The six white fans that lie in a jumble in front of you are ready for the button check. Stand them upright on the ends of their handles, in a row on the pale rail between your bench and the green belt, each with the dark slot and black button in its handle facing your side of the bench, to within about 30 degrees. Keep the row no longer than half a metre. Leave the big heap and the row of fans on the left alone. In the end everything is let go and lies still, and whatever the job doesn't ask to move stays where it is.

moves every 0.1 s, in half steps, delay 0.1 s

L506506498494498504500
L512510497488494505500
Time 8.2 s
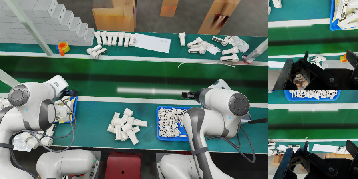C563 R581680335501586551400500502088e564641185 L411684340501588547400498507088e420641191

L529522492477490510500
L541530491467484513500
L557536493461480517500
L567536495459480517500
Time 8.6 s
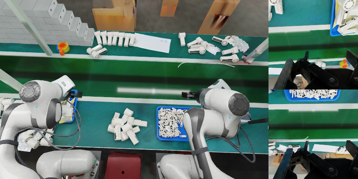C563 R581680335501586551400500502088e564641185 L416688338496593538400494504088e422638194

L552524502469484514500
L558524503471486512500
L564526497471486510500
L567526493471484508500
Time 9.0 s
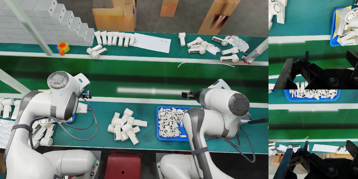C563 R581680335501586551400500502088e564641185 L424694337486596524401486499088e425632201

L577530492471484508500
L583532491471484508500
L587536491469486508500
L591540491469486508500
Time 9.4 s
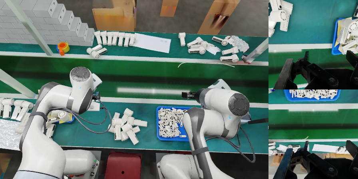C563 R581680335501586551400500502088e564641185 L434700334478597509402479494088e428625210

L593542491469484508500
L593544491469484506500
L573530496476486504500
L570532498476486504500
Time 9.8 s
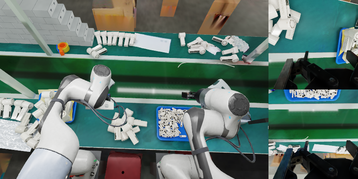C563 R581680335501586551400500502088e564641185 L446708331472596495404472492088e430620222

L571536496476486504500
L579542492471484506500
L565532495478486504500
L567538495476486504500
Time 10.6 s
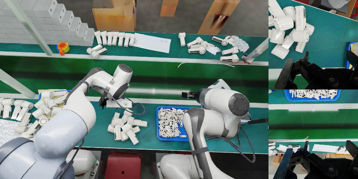C563 R581680335501586551400500502088e564641185 L463721328468591474407464490088e433614247

L560568503467484513500
L554572506467484515500
L550570508467484515500
L546566508469486514500
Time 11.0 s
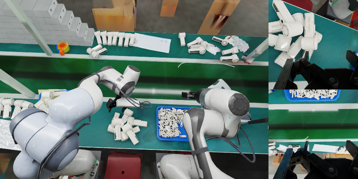C563 R581680335501586551400500502088e564641185 L473733325466584457410457488088e433617272

L538558507471488514500
L529546508475490514500
L521534510479492512500
L515526511485494511500
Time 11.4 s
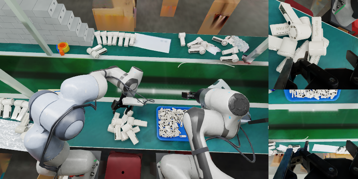C563 R581680335501586551400500502088e564641185 L478743324465575443413452490088e433624291

L511518511489496511500
L507510511491496509500
L505508510493498509500
L503508510491498511500
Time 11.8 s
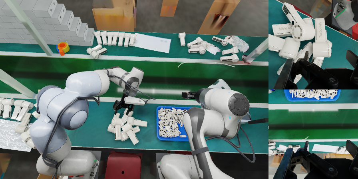C563 R581680335501586551400500502088e564641185 L479747324465570437414449491088e433630299

L503512510491496511500
L503514510491496511500
L503512510493498509500
L503506510495500508500
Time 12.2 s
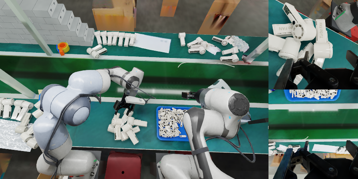C563 R581680335501586551400500502088e564641185 L480748324465566434416447491088e434633303

L501500510498500506500
L501496510500500506500
L499494510502502506500
L497494510502502506500
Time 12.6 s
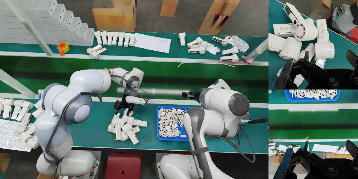C563 R581680335501586551400500502088e564641185 L480749324465565432416446492088e434634305

L499496508
L500500506
hold
hold
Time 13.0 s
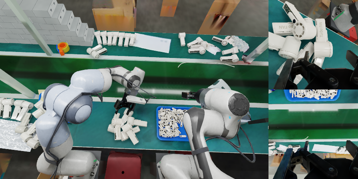C563 R581680335501586551400500502088e564641185 L480748325463565433417444492088e435634305

hold
hold
hold
hold
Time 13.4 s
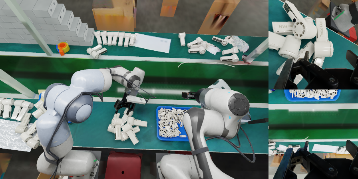C563 R581680335501586551400500502088e564641185 L480749325463564433418444492088e435635306

hold
L493508489
L485520481500500496500
L478530472
L473540468
L471542466
L469540465
L469538467502500494500
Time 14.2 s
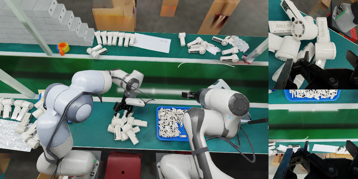C563 R581680335501586551400500502088e564641185 L478753322463564432418444492088e435635306

L469538467502500494500
L470534470502502494500
L470530472502502494500
L476522478504502494500
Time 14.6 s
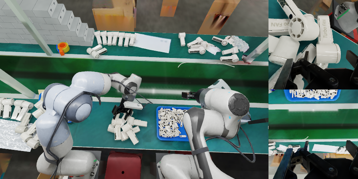C563 R581680335501586551400500502088e564641185 L476759319464563432418444491088e434635306

L479514484504502494500
L481508488502502494500
L483504491502502494500
L485502493502502494460
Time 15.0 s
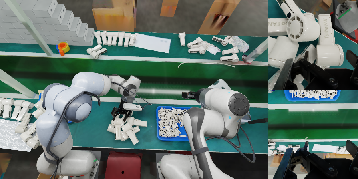C563 R581680335501586551400500502088e564641185 L475761317464563432418444491088e434635306

L485502493502502494460
L485502493502502494460
L485502493502502494460
L487502493502502494460
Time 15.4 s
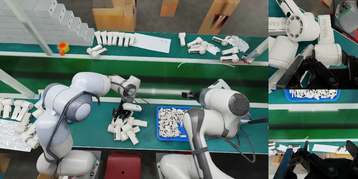C563 R581680335501586551400500502088e564641185 L474761317464563432418444491059e434635306

L489500491504502494460
L489500491504502496460
L491500491
L495498492
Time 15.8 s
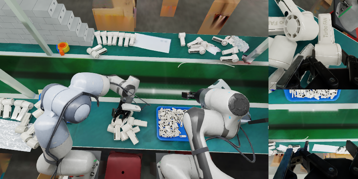C563 R581680335501586551400500502088e564641185 L473762316464565433417446491059e433634305

L500498496
L504498498
L508488501
L508478503
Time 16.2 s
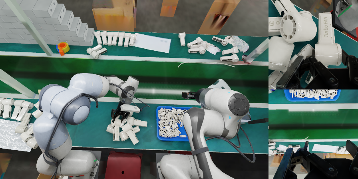C563 R581680335501586551400500502088e564641185 L472762316464566434416446491059e433633303

L507454507504496502490
L505430510511492507490
L502408520523486514490
L498394528532480523490
L495392538540476527490
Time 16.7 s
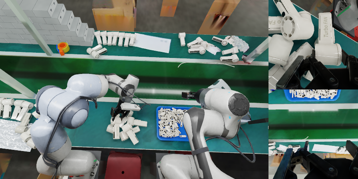C563 R581680335501586551400500502088e564641185 L472756319464569437418445486059e433629298

L494398544544474530490
L496412554544474530490
L493424562544474530490
L490442573544474532490
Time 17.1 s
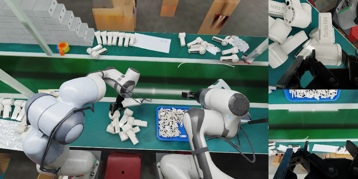C563 R581680335501586551400500502088e564641185 L470743326462578449427441464059e433622286

L491452586546474532490
L494466598546474532490
L500474604546474530490
L503486607546474530490
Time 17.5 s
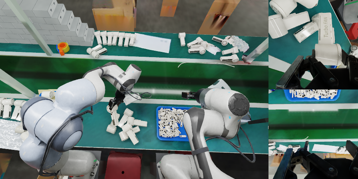C563 R581680335501586551400500502088e564641185 L467737335457581461439442446059e433620281

L507496607546474530490
L512508605544472530490
L514520603544472528490
L516528598544472528490
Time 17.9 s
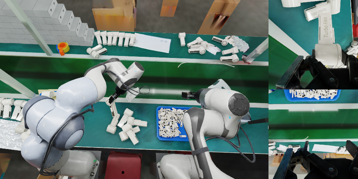C563 R581680335501586551400500502088e564641185 L465735348449583476453450427059e434620282

L517530590540474525490
L518526570530478521490
L519522562531480519490
L517518558531480519490
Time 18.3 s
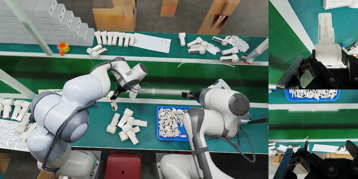C563 R581680335501586551400500502088e564641185 L464739358441580487468462413059e436624289

L516514553531480519490
L516510545523484516490
L517510541525484516490
L515510541528482520490
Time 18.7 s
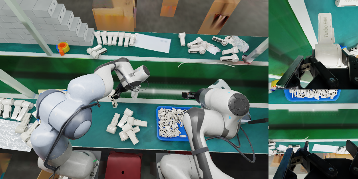C563 R581680335501586551400500502088e564641185 L465741362437577493475471407059e439626292

L513510539530480523490
L515510535536478525490
L517510534542476527490
L518508530540476527490
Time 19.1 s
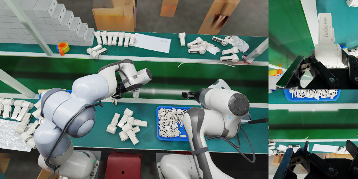C563 R581680335501586551400500502088e564641185 L465742365432574498482481403059e441627293

L518506524534478525490
L516504523523484518490
L514500525515488513490
L510498527511492509490
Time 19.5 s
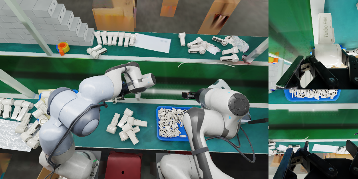C563 R581680335501586551400500502088e564641185 L466743365426567503492495400059e445630295

L508498527509492509490
L508498525509494507490
L510498523507494507490
L513500519505496506490
